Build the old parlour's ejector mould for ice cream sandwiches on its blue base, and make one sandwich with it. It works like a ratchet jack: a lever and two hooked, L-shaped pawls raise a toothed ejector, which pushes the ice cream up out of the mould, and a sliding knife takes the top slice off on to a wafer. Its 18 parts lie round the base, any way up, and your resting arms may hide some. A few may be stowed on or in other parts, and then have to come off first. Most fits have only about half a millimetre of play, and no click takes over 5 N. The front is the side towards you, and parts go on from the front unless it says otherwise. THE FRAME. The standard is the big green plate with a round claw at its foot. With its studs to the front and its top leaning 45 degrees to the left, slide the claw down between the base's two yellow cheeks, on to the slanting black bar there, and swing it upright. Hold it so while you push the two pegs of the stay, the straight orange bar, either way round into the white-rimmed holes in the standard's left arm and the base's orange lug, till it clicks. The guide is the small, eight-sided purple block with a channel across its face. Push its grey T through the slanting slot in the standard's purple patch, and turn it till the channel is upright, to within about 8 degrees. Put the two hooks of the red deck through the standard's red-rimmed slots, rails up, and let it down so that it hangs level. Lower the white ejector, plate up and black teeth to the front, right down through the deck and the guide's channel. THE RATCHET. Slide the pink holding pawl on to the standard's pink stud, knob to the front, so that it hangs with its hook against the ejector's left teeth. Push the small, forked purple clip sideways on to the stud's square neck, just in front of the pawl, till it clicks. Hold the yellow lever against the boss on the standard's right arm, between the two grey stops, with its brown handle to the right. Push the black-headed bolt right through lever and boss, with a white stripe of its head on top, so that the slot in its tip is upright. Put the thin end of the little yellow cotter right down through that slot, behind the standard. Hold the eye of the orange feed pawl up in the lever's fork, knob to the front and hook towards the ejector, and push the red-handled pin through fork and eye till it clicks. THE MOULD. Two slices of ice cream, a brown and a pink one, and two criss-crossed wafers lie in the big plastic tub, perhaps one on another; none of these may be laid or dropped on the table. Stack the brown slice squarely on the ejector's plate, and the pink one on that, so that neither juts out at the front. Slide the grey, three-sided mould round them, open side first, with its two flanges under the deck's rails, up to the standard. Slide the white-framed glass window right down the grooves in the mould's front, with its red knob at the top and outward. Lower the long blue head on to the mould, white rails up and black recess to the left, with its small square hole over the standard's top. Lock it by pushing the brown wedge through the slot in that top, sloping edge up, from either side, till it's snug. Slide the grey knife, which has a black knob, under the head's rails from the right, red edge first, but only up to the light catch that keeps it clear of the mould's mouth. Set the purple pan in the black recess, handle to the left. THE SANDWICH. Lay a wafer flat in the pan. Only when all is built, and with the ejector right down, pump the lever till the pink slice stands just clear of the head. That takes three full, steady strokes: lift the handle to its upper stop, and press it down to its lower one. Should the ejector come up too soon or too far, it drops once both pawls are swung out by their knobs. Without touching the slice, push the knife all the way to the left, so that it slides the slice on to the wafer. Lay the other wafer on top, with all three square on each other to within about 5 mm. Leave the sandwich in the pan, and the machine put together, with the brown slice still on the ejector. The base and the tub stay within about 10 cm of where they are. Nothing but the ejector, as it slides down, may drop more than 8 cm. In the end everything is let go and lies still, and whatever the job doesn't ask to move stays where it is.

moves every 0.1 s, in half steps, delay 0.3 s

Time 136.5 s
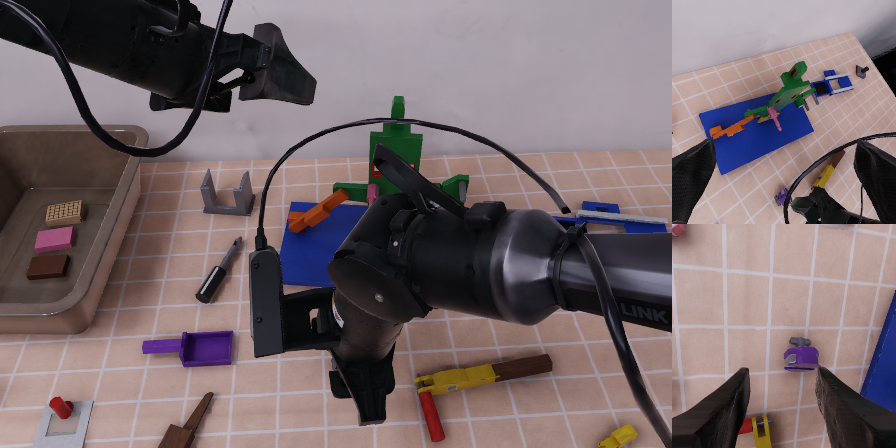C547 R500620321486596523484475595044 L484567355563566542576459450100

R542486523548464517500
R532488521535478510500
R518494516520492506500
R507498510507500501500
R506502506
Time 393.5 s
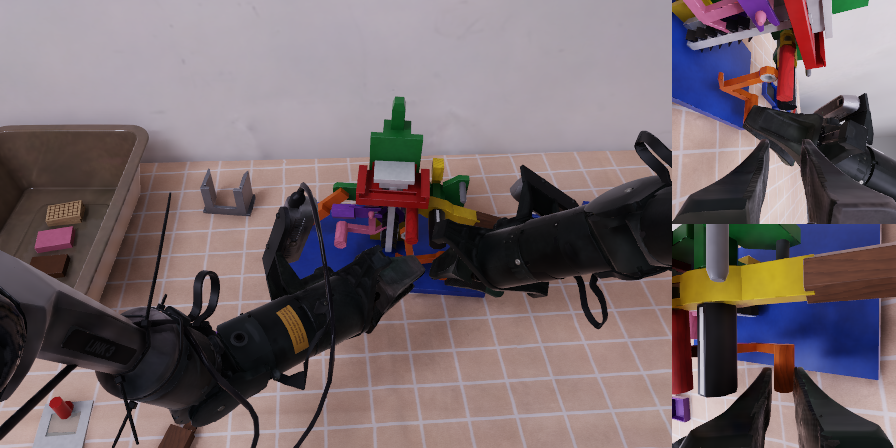C547 R527623350449576541581559493013 L517609340578522559530405495023

R504502507
R501500504
hold
hold
hold
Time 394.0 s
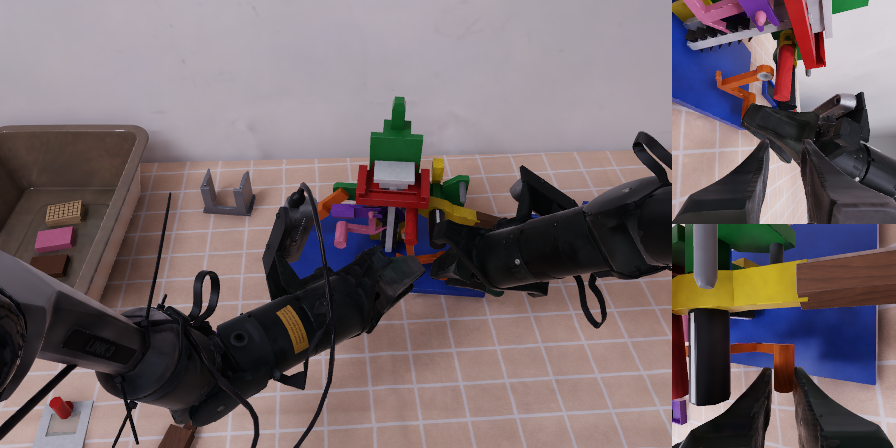C547 R527623351449576541581558493013 L517609340578522559530405495023

R500500503
R500498508
R501498516
R504498518
R506498517
R504500510
R501500507496498499490
R499500507
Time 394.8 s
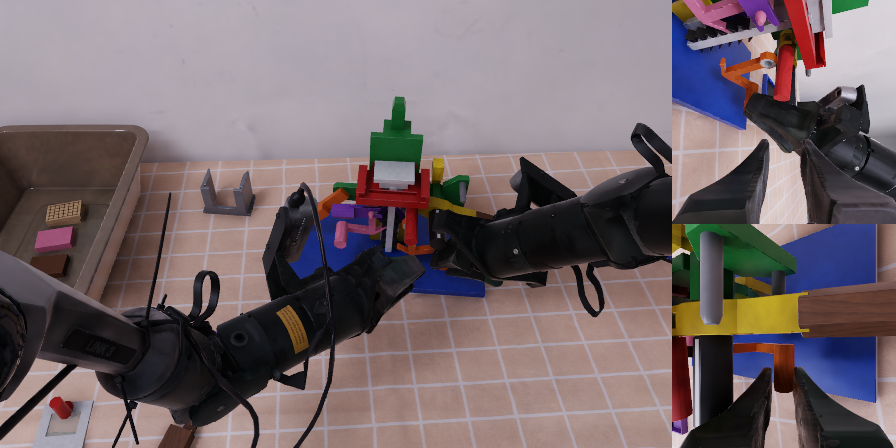C547 R528623354450575542581558493013 L517609340578522559530405495023

R500500508
R501500507499498499490
hold
hold
hold
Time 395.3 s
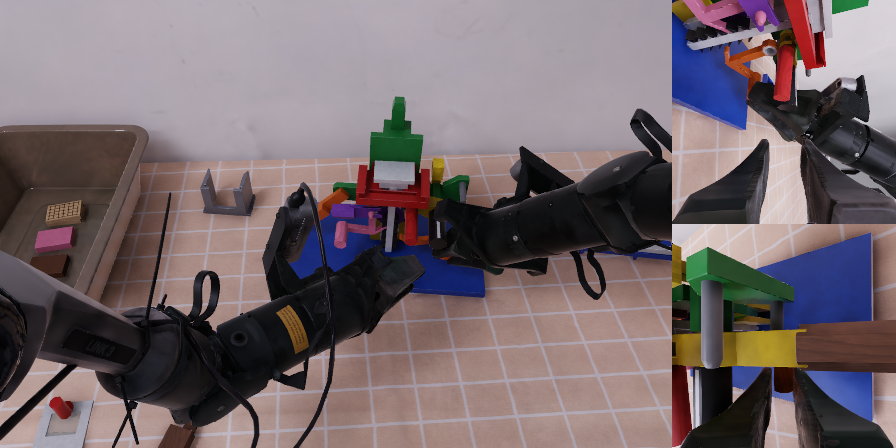C547 R529623358450576542582557492013 L517609340578522559530405495023

hold
hold
hold
hold
hold
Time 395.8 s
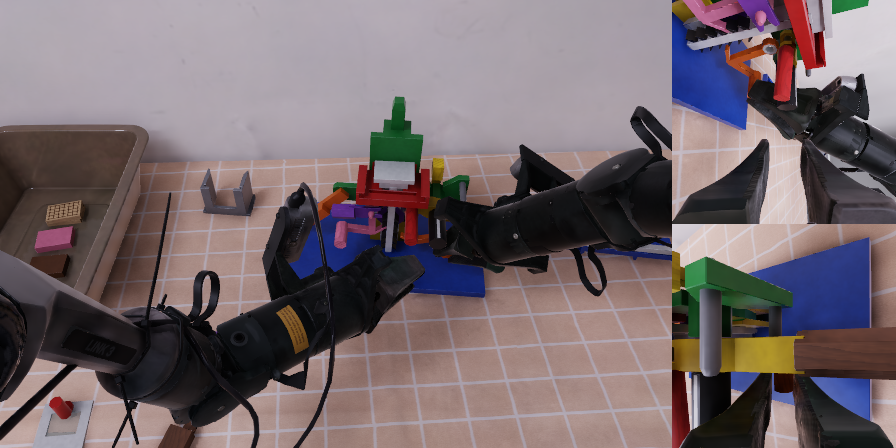C547 R529623358451576542582557493013 L517609340578522559530405495023

hold
hold
R500500503
hold
hold
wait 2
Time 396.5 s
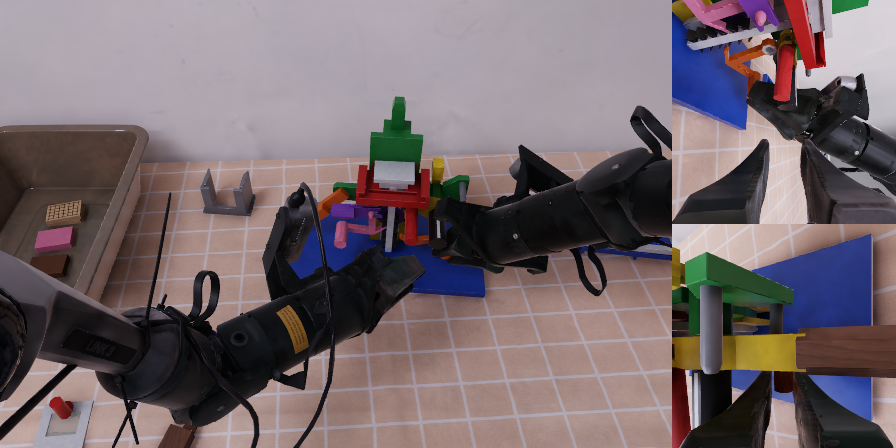C547 R529623358450576541582557493013 L517609340578522559530405495023

hold
R501498501
hold
R501496501
R500494500
R500494500
R500492500
R500490500
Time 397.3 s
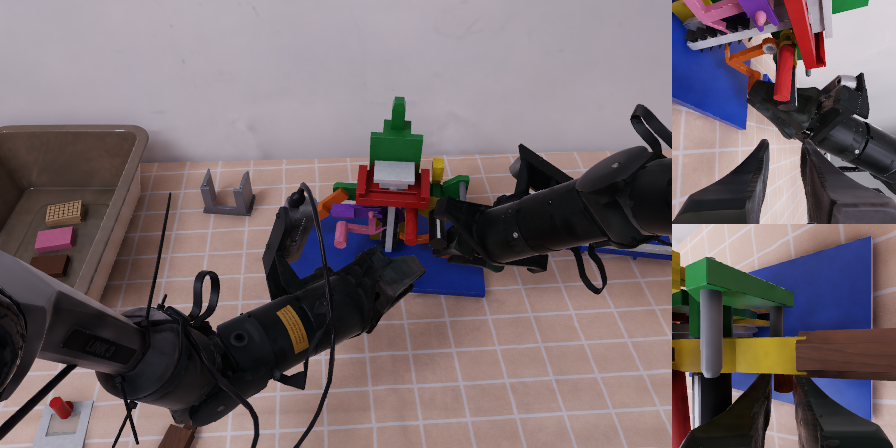C547 R529623358451577541582557493013 L517609340578522559530405495023

R501490501
R500490503
R500490503
R499490501
R500492500
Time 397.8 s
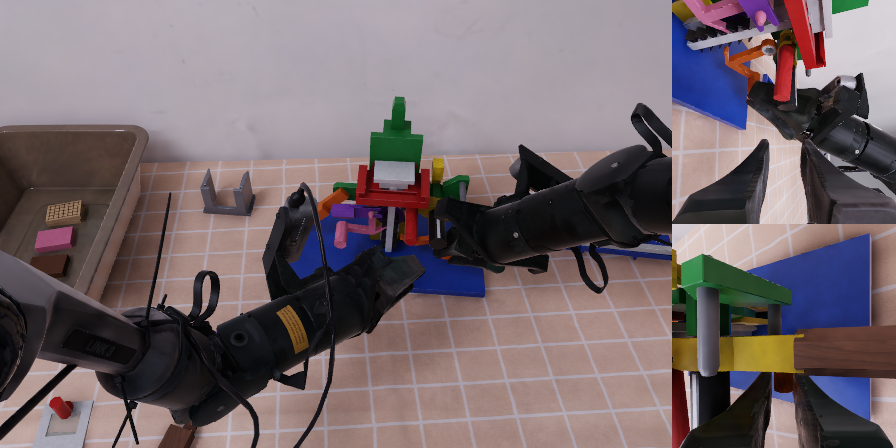C547 R529623358451577540582557492013 L517609340578522559530405495023

R500492500
R500492500
R500494500
hold
hold
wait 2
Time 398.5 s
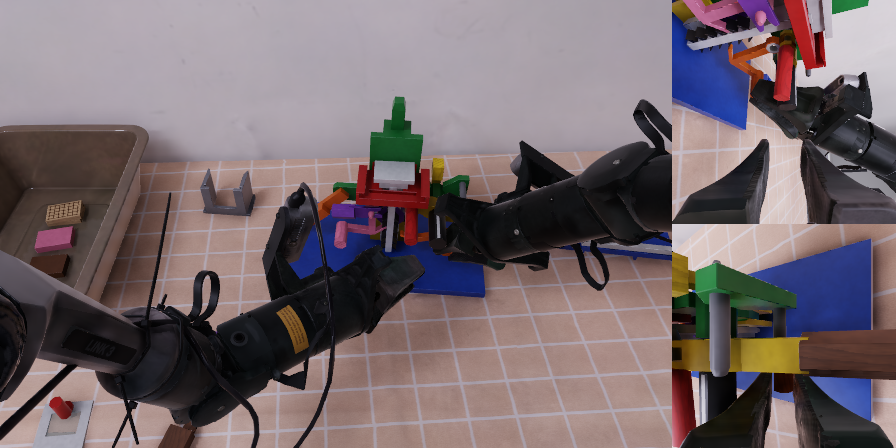C547 R529622358450577541582557492013 L517609340578522559530405495023

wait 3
L503500509500500500505
L506500517500500500505
L507500533
L508504537
L504506535494500503500
L500508531494500503500
L498508527494500503500
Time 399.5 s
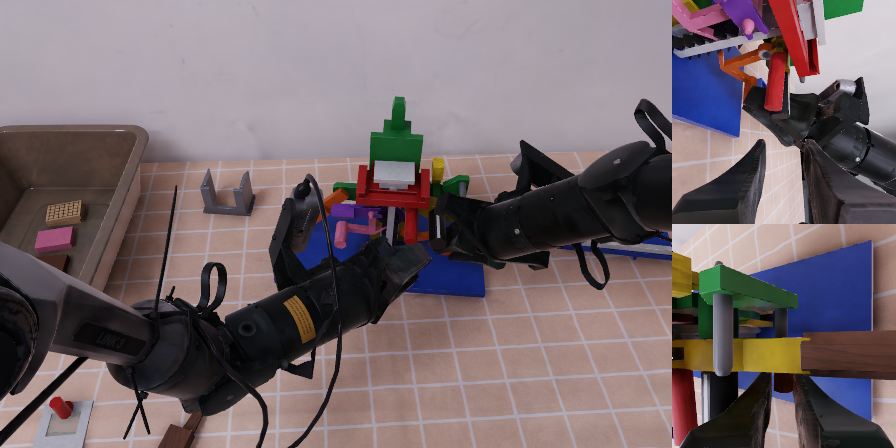C547 R529621358450577541582557493013 L519608344578520559529405493027

L497508523
L497510517
L494508520
L491506525
L490504530
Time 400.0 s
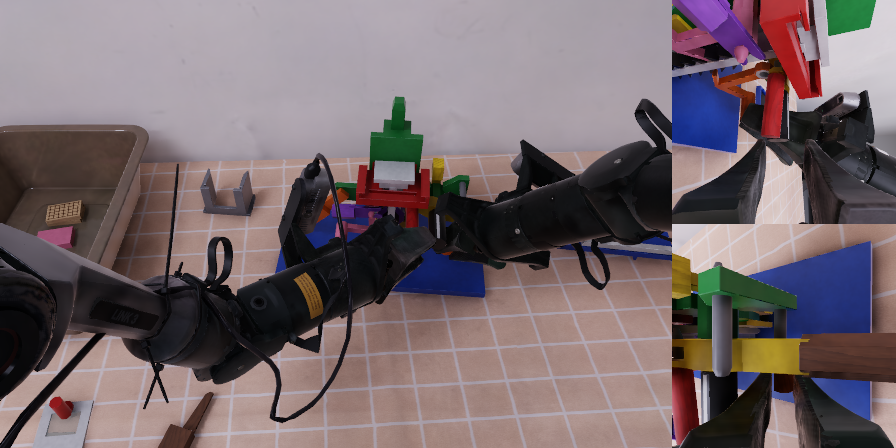C547 R529621358451577541582557493013 L520608348579521558529405494027

L488500531
L487500524
L491504511
L493508504
L493508504
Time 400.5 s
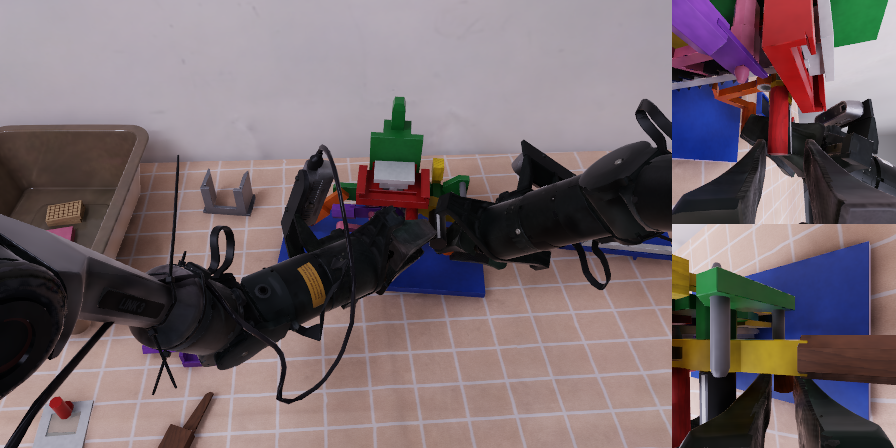C547 R529621358451577541582557493013 L521609352579521558530405494027

L494506503
L497504503
hold
hold
hold
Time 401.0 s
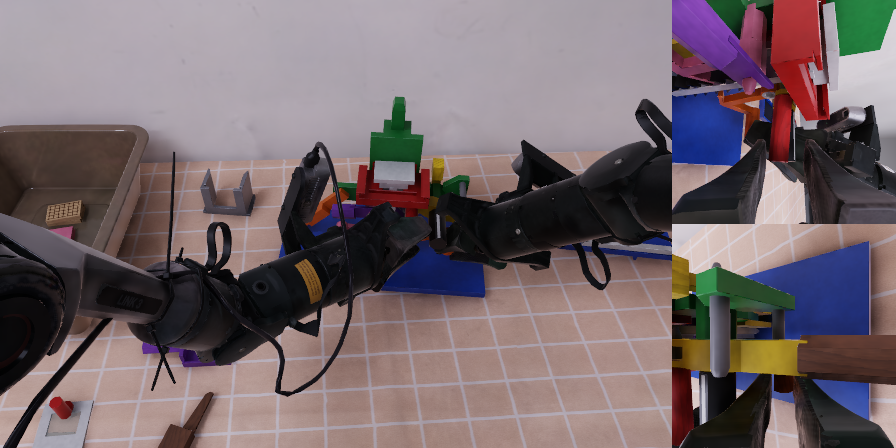C547 R529621358451577541582557493013 L520609353578522559530405495027

hold
L499500501
L497500503
hold
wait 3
L500500500500500500480
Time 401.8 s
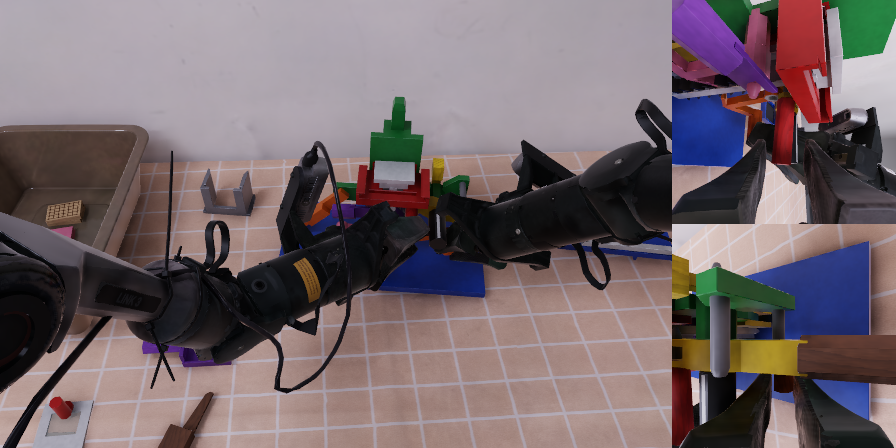C547 R529621358451577541582557493013 L519609353578522559530405496027

L500498500500500500480
L500500500500500500491
L500498500500500500495
L501498499
L500500500
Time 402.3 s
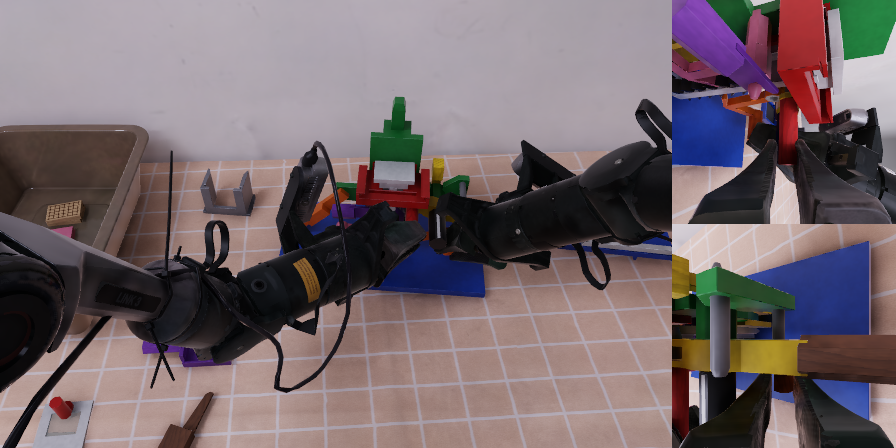C547 R529621358451577541582557493013 L519610353578522559530405496012

L501500499
L500498500
L500498500
L500500500
L500498500
hold
L501500499
L501500496
L503502494
L504502493500502500490
L503502492
L503502492
L503502492
L503504489500502500490
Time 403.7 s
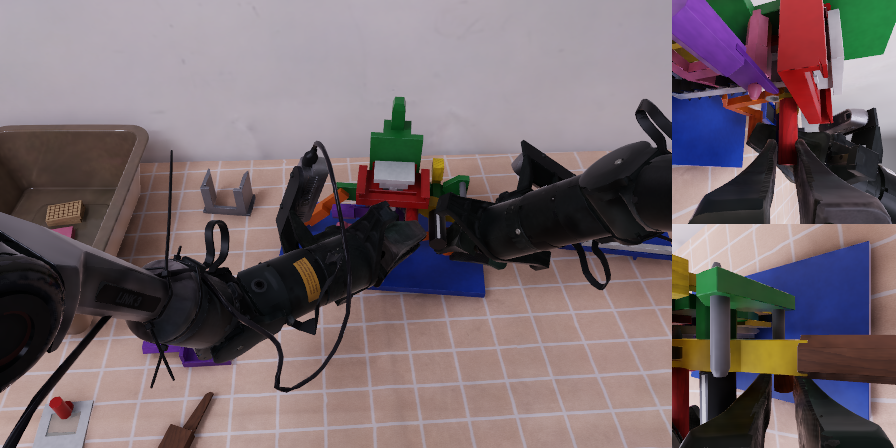C547 R529621358451577541582557493013 L519610353578522559530405496012

L503504489
L503504486499504501490
L503504486
L504504487
L503504489
L501504490
L503504492
L503504492
L503504494
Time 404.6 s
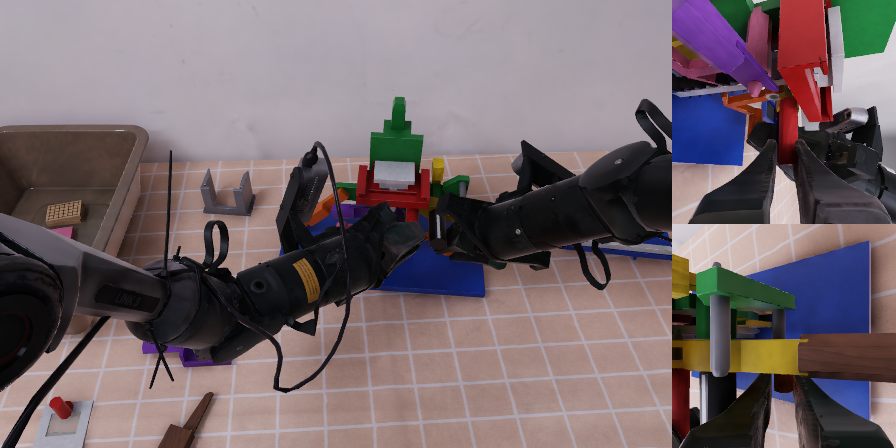C547 R529621358451577541582557493013 L519610353578523558531405496012

L503502494
L503502494
L503502494
L503502497
L503502497
L503502497
L503502497
L503502497
L503502497
L503502497
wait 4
L501502496
L501502496
L501502496
L500502494
L500502494
L501502493
L501502493
L500502492
L500502492
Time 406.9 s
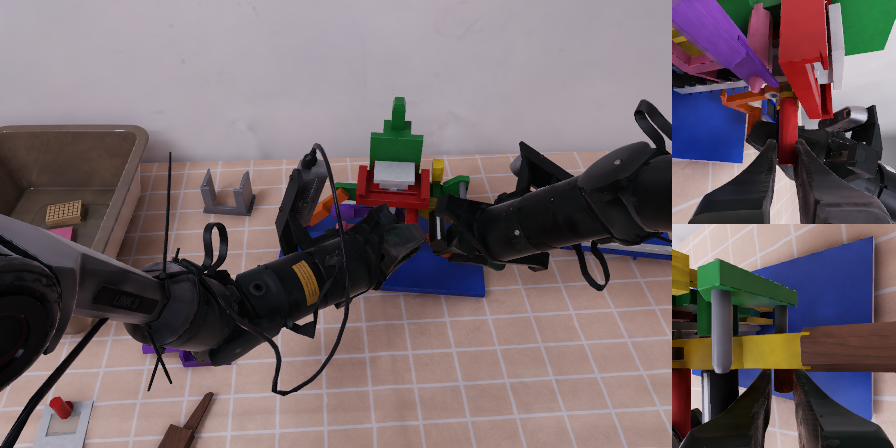C547 R529622358450577540582557493013 L519610352578523558530405496013

L501502493
L501504493
L501504493
L501502493
L501502493
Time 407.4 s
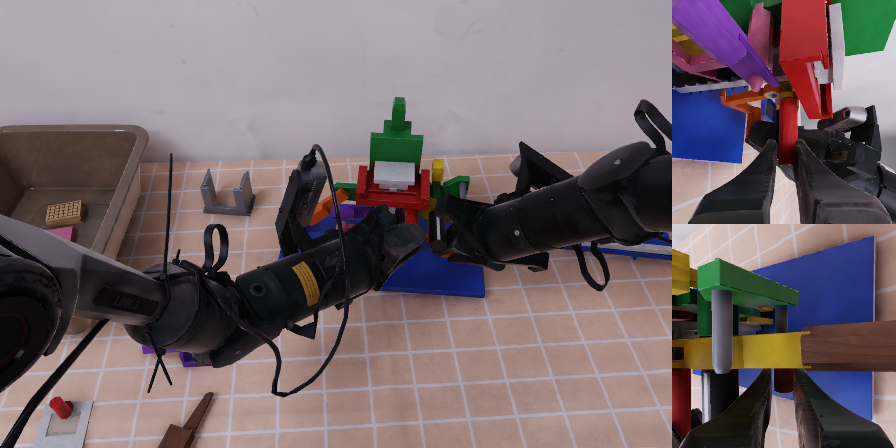C547 R529622357450577540582557493013 L519610352578522558530405497013

L501504493
L501504493
L501502493
L501504493
L501502493
L503502494503500503490
L503502494503498503490
L504502493501496501490
L504502493
L504502496500496503490
L504502499501498507490
L504502501501498510490
L503500503503498514490
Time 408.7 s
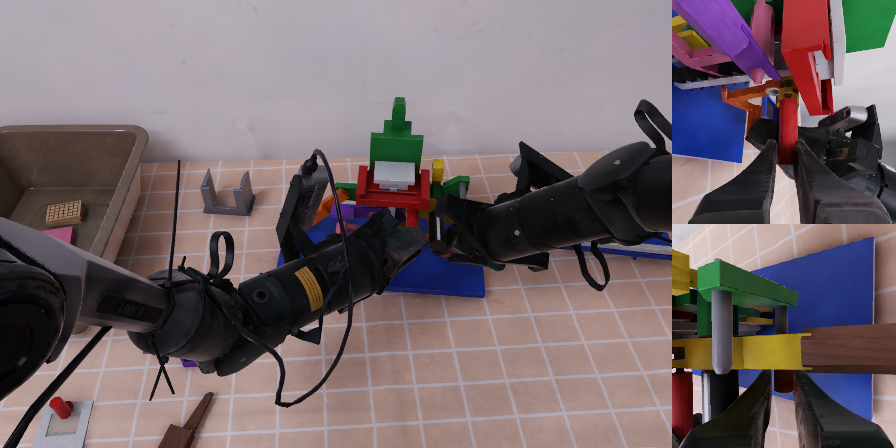C547 R529622358450577540582557493013 L519610351577522560530405497013

L501500501501498516490
L503500503500498508490
L503500503500500500490
L503500503500500494490
L503498503500500492490
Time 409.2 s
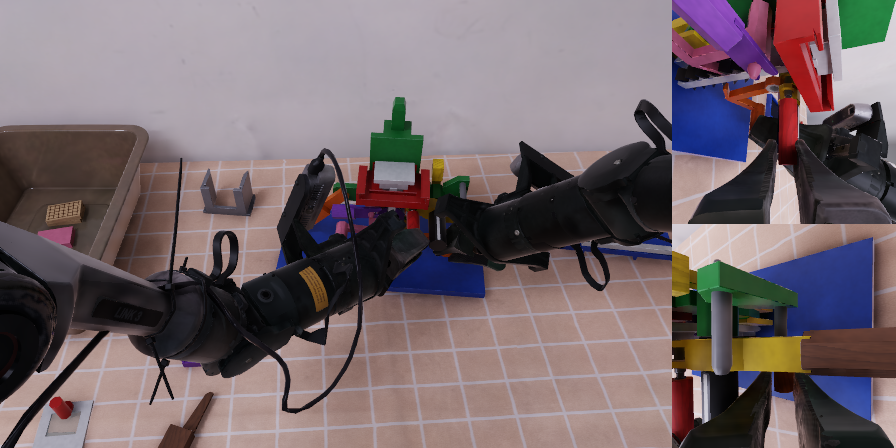C547 R529622358450577540582557493013 L520610351575526561535406497013

L503498503500500492490
L501500504
L503500506
L503500506
L503500506
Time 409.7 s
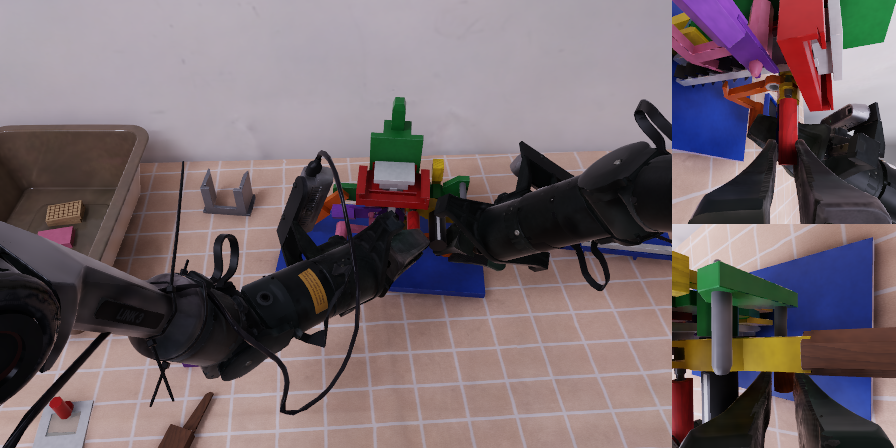C547 R529622358450577540582557493013 L520610351575524561532405498013

L503500506
L503500506
L501500504
L501500504
L501500504
L500498506
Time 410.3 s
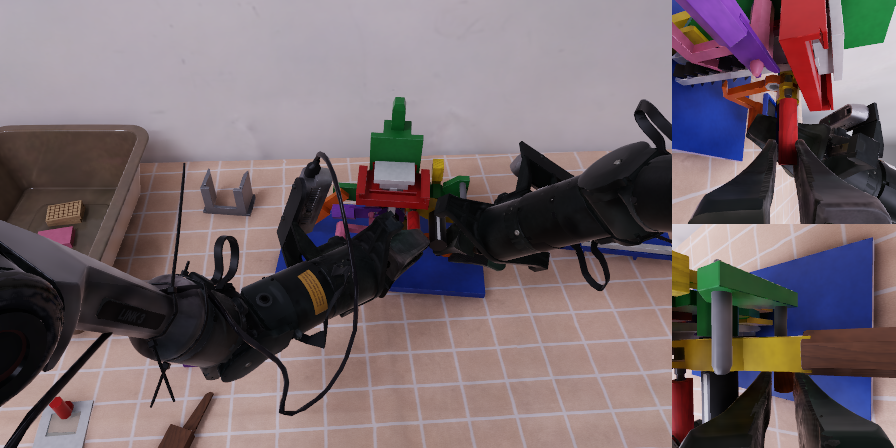C547 R529622358450577540582557493013 L520610351576523561531405498013

L500498506
L497498506
L497496506
L496496507
L494496508
L494496506
L494496503
L493496501
L494496500
L493496499
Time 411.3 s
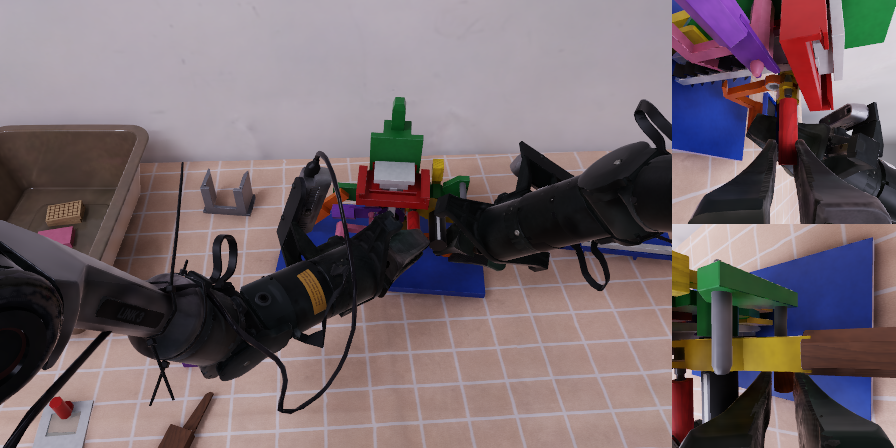C547 R529622358450577540582557493013 L520610351576523561531405498013

L493496496
L492496494
L493496493
L493496493
L492496494
L492496497
L493496499
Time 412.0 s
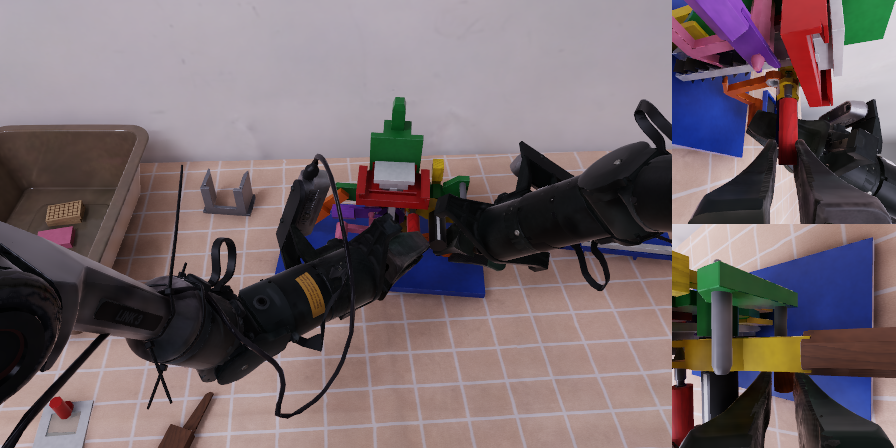C547 R529622358450577540582557493013 L520610349576523560530405497013

L493496501
L493496501
L494496503
L494496503
L494496506
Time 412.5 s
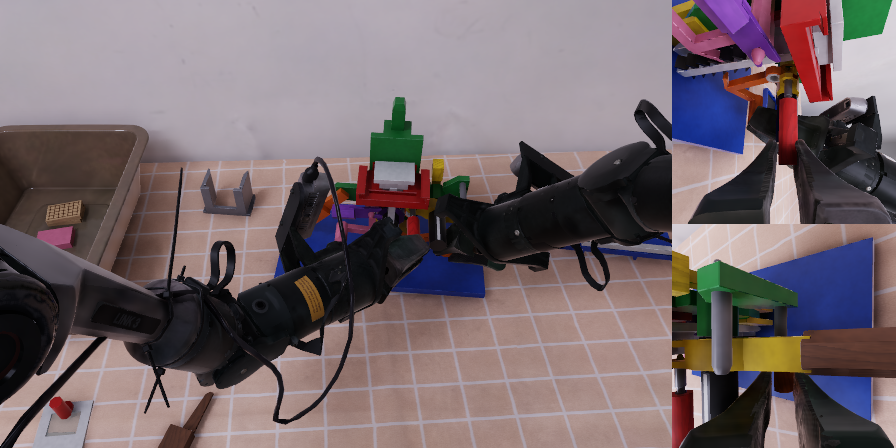C547 R529622358450577540582557493013 L519610348577523560531405497013

L494496508
L494496508
L496496507
L496496507
L496496507
L497496506
